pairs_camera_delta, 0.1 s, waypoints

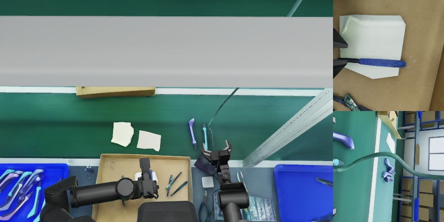R 236 148 1283, -13 -76 64, 99 -14 3, 107. L -81 389 1257, 1 41 91, 99 -14 5, 19. Camera 1356, 0 -41 -91

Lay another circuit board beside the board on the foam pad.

L: position x=-42 y=+14 z=-16 rotation rx=-0.4 ry=+0.6 rz=+1.5 grip=+1
